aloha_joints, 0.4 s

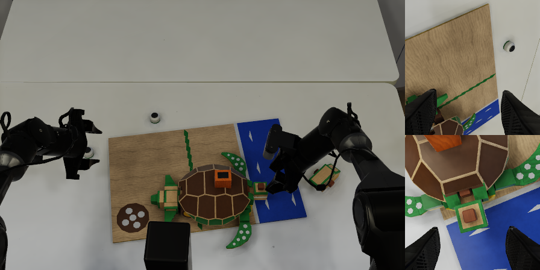R joints 6 106 -71 33 63 -87, 332 -159 120, -3 48 -87, 97 -18 -14, 54. L joints 0 83 -56 -30 40 -65, 356 241 176, 49 -32 -81, 85 -2 52, 54. Camera -239 -34 1082, 58 3 -82, 6 -100 0
[-0.006, 1.447, -0.976, -0.529, 0.691, -1.128, 0.54, 0.108, 1.849, -1.247, 0.568, 1.097, -1.512, 0.55]

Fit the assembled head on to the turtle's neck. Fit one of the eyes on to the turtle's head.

[-0.102, 1.621, -1.169, -0.324, 0.713, -1.012, 0.55, 0.101, 1.871, -1.291, 0.459, 1.133, -1.109, 0.56]
